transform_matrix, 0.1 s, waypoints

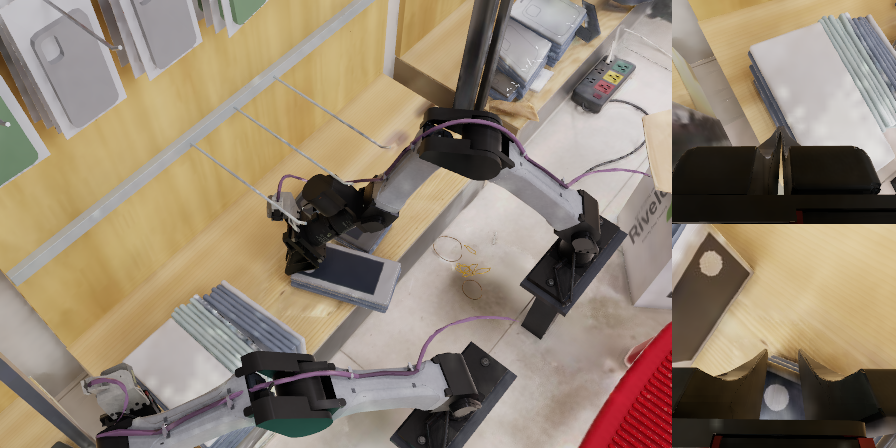R 428 148 51, 49 65 -58, 65 -72 -25, 33. L 365 532 147, 71 -48 -51, -45 -87 19, 0. Camera -104 596 1274, 36 -40 -84, -75 -67 0
right matrix: 0.580 0.648 0.494 0.428 0.251 -0.719 0.648 0.148 0.775 -0.251 -0.580 0.051; gripper: 0.033
left matrix: 0.538 -0.454 0.710 0.365 -0.100 -0.871 -0.481 0.532 0.837 0.188 -0.514 0.147; gripper: 0.000

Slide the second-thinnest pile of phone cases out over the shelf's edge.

right matrix: 0.596 0.659 0.459 0.413 0.278 -0.706 0.652 0.152 0.753 -0.260 -0.604 0.040; gripper: 0.032
left matrix: 0.515 -0.454 0.727 0.370 -0.086 -0.871 -0.483 0.533 0.853 0.187 -0.488 0.145
